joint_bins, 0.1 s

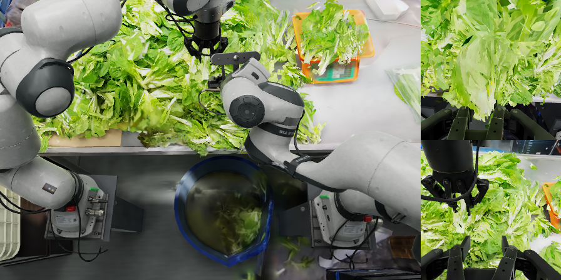R joints 12 -27 48 -143 -22 147 71, 326 -56 336, 65 6 -76, 10 -99 0, 56. L joints -24 23 -23 -89 -1 99 -50, 414 23 279, -26 2 -97, 5 -100 -4, 32. Camera -152 -13 1193, 31 1 -95, 3 -100 0

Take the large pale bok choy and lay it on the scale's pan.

122 135 136 135 121 124 134 159 128 128 128 128 128 128 129 89
